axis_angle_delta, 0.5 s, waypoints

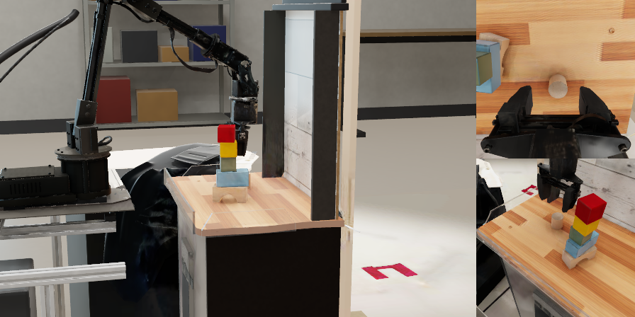R 301 57 86, -5 0 -100, 6 100 0, 55. Camera -47 -1340 357, 24 95 -20, 97 -24 -1

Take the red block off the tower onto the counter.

position: -1.9 -4.2 8.5; rotation: 0.03 -0.23 -0.97 7.4; gripper: 5.6
